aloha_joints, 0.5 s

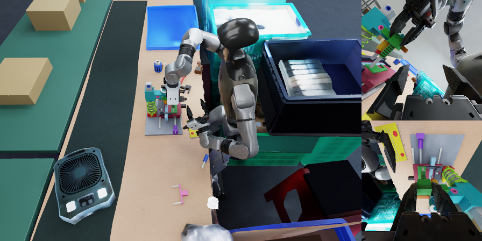R joints -131 -18 102 14 72 71 50, 256 0 159, 1 -12 -99, 100 -2 2, 28. L joints 0 49 -43 -12 -82 -14 -61, 163 29 152, 28 -84 46, -75 10 65, 69. Camera 260 737 948, -3 -61 -79, -100 5 0
[-0.006, 0.858, -0.758, -0.218, -1.428, -0.241, -1.056, 0.84, -2.287, -0.311, 1.778, 0.239, 1.260, 1.241, 0.878, 0.33]

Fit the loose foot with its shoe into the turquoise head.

[-0.006, 0.858, -0.758, -0.218, -1.428, -0.241, -1.056, 0.85, -2.287, -0.292, 1.787, 0.258, 1.246, 1.233, 0.889, 0.00]
